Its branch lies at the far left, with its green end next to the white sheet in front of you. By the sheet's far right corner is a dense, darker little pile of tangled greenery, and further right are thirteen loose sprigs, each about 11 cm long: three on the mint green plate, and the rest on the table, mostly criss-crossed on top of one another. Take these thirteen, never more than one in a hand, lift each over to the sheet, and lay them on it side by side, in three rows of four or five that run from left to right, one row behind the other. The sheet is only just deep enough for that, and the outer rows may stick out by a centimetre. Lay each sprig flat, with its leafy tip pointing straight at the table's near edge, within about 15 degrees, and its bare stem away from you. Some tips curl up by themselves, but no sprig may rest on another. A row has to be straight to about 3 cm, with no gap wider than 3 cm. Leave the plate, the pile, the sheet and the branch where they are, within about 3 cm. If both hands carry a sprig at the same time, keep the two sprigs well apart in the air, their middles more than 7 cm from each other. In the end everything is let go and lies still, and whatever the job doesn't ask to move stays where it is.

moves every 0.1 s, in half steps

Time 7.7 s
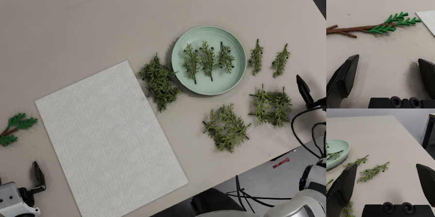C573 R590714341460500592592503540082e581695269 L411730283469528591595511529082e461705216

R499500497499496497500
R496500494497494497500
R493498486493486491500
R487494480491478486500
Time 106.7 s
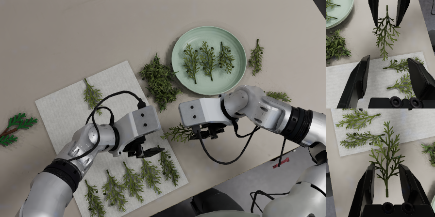C573 R513713301440578484476502597031e578674285 L499707296573567517523500403051e452652251

R496494500 L509494506499494497500
R496494500 L506494507
R496494500 L507494505
R496494500 L505496504
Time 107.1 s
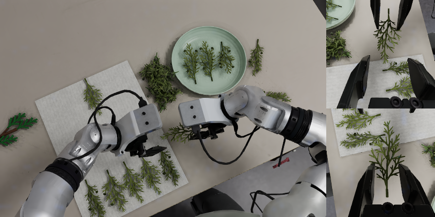C573 R513713300440578484476502597031e578674285 L500706297573566518525499403051e452652252

R496494500 L503496503
R496494500 L503496503
R496494500 L501496503
R496494500 L501496503
R496496500 L501496503
R496496500 L501496503
R497498501 L501496503
R497498501 L501498503
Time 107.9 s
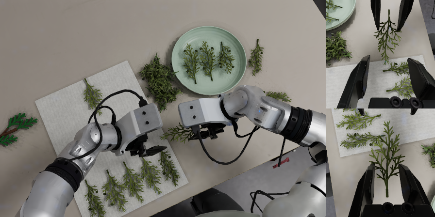C573 R513713300440578483475501597031e578674285 L500706297573566518525499403051e452652252

R497498501
R497498501
R497498501
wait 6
L506506500
L514514503
L519520506499500502500
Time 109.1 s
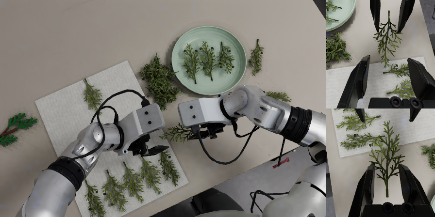C573 R513712301439578483475501597031e578674286 L501707298573566518525499403052e453653253

L521522506
L520522508
L521522506
L517518507
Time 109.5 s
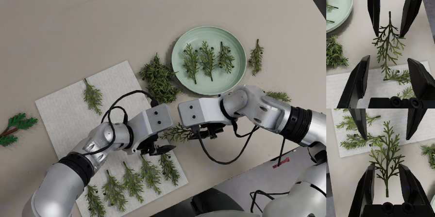C573 R513712301439578483475501597031e578674286 L505711298572567518525499403052e454655256

L515516506
L511512504
L509508504
L504502501500500500460
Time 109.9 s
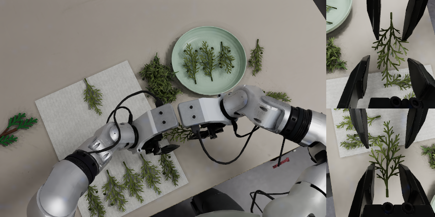C573 R513712301439578483475501597031e578674286 L507713299572567518525500403045e456656257

L502502501500500500460
L501500498500500500461
L500500500500500500469
L500500500500500500469
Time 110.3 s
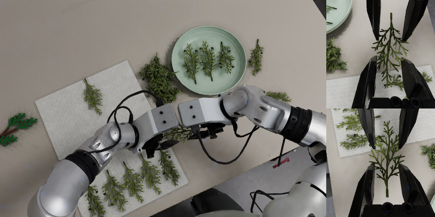C573 R513712301439578484475501597031e578674286 L507713299572567518525500403032e456656258

L501500498500500500469
R500500500500500500516
R500500500500500500516
R500500500500500500514
hold
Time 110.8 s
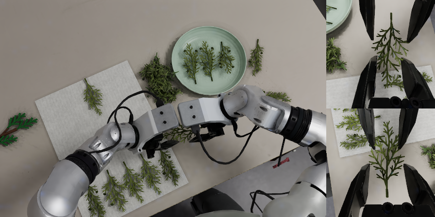C573 R513712301439578484475501597046e578674285 L507714299572567518525500403032e456656258

hold
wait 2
R506492502
R512486503
R517476505 L490500498
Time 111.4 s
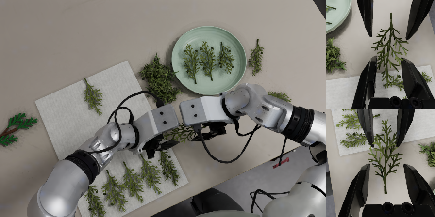C573 R514711301440578484475501597046e579673285 L507713299572567519525500403032e456656257

R520472504 L480500496
R527476507497500501500 L470500499500496500490
R535482510497504503500 L465502501502494501490
R550502520495510502500 L464502514504484500490
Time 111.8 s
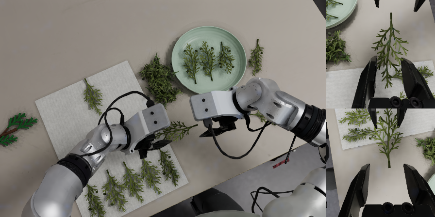C573 R519708303439578484477501597046e582670283 L502713300571566522529501404032e454656255

R563518525493516501500 L466502525509478499490
R547518523495512502500 L478504523507482499490
R551516523499512504500 L478502523508480497490
R559520524499514502500 L472500528508476497490
